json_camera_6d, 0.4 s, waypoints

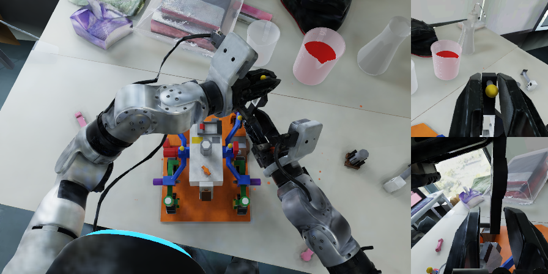R 82 -41 538, -42 -84 33, 79 -17 58, 20. L 106 -94 494, 86 -32 40, 49 72 -48, 12. Camera 682, 0 -37 -93
{"right": {"position": [0.082, -0.041, 0.538], "rotation": [0.434, -0.513, -0.741, 0.795, -0.170, 0.583], "gripper": 0.020}, "left": {"position": [0.106, -0.094, 0.494], "rotation": [0.133, -0.612, -0.779, 0.490, 0.724, -0.485], "gripper": 0.012}}

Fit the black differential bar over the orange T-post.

{"right": {"position": [0.083, -0.041, 0.539], "rotation": [0.435, -0.515, -0.738, 0.797, -0.160, 0.582], "gripper": 0.022}, "left": {"position": [0.106, -0.094, 0.494], "rotation": [0.133, -0.612, -0.779, 0.490, 0.724, -0.485], "gripper": 0.000}}
